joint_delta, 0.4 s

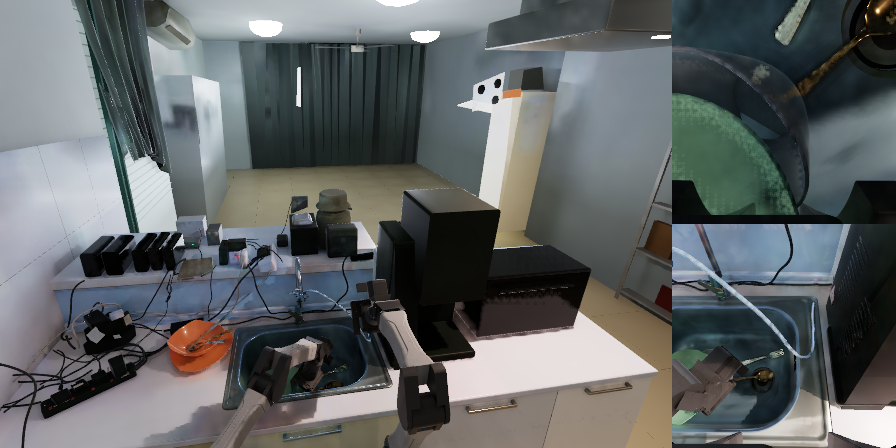R joints 0 71 72 -41 -1 0, 337 -244 245, 76 2 -64, 1 -100 -1, 74. L joints -37 164 137 -58 -21 1, 430 -4 -96, 28 23 -93, -56 -75 -35, 38. Camera -540 9 992, 91 -15 -38, -16 -99 0

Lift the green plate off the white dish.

L497501488507499498483
